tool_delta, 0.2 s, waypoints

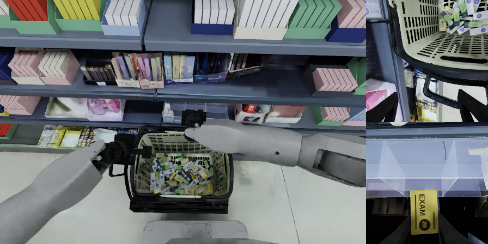R 52 707 454, 6 67 74, -100 0 8, 29. L -205 681 273, 9 90 43, -7 44 -90, 67. Base. Camera 1260, 0 87 50, 100 0 0

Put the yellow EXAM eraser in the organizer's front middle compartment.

R498501510500500500490 L500500500500500500501
